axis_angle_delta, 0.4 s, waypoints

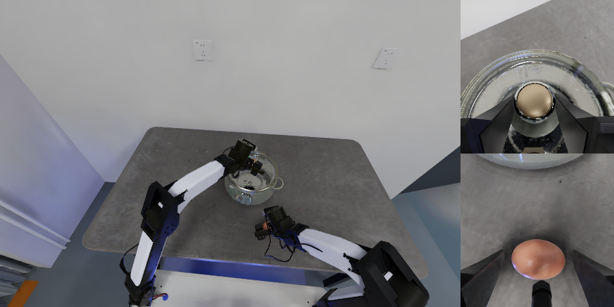R 276 -135 21, 46 16 -87, 32 -95 0, 79. L 488 -47 184, 62 -44 -65, -58 -81 -1, 45. Camera -60 17 828, 68 5 -73, 9 -100 2

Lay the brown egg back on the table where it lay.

right position: -0.7 -0.4 1.9; rotation: -0.81 -0.57 -0.14 0.3; gripper: 7.9
left position: -0.3 0.2 -0.4; rotation: 0.70 0.72 0.03 1.4; gripper: 7.2
